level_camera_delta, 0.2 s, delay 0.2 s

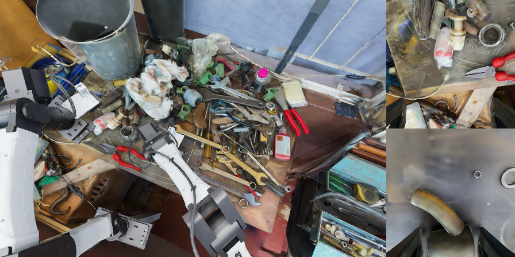R -95 737 162, 2 100 9, 94 1 -34, 52. L -346 513 234, -10 91 39, 72 34 -60, 78. Camera 753, -1 93 37, 100 1 0

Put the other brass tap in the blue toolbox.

R500503497500501499501 L500500500500500500501
